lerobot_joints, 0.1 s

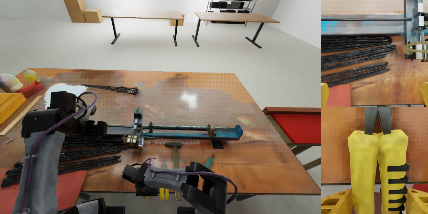R joints 68 97 55 -48 -1 67, 102 20 24, -2 -1 -100, 1 -100 1, 49. L joints 12 76 99 -84 7 11, 273 265 319, 49 -2 -87, -2 -100 2, 93. Camera -48 -24 799, 70 -2 -72, 0 -100 3
{"right_j1.pos": 67.6, "right_j2.pos": 97.2, "right_j3.pos": 54.7, "right_j4.pos": -48.4, "right_j5.pos": -0.5, "right_j6.pos": 66.6, "right_grip.pos": 53, "left_j1.pos": 11.8, "left_j2.pos": 76.1, "left_j3.pos": 98.6, "left_j4.pos": -83.8, "left_j5.pos": 7.0, "left_j6.pos": 10.6, "left_grip.pos": 100}

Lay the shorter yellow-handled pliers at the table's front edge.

{"right_j1.pos": 68.2, "right_j2.pos": 97.9, "right_j3.pos": 53.7, "right_j4.pos": -46.4, "right_j5.pos": 0.1, "right_j6.pos": 68.4, "right_grip.pos": 6, "left_j1.pos": 11.8, "left_j2.pos": 76.1, "left_j3.pos": 98.6, "left_j4.pos": -83.8, "left_j5.pos": 7.0, "left_j6.pos": 10.6, "left_grip.pos": 100}
